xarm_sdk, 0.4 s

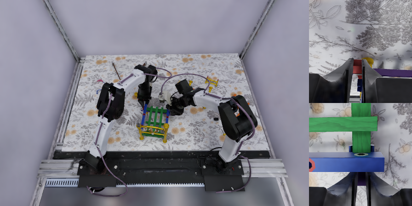R 293 -70 36, 7 59 -80, 99 -15 -3, 11. L 349 87 27, -5 2 -100, -11 -99 -1, 12. Camera -180 10 949, 51 2 -86, 0 -100 -2
right.set_servo_cartesian([293.0, -70.4, 36.0, -177.9, -36.7, 79.8])
right.set_gripper_position(113)
left.set_servo_cartesian([349.2, 86.9, 27.3, -179.3, 2.8, -6.5])
left.set_gripper_position(122)

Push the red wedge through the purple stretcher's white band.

right.set_servo_cartesian([293.9, -72.1, 35.8, -177.8, -36.6, 79.4])
right.set_gripper_position(0)
left.set_servo_cartesian([344.9, 88.9, 27.3, -179.4, 3.3, -6.6])
left.set_gripper_position(0)
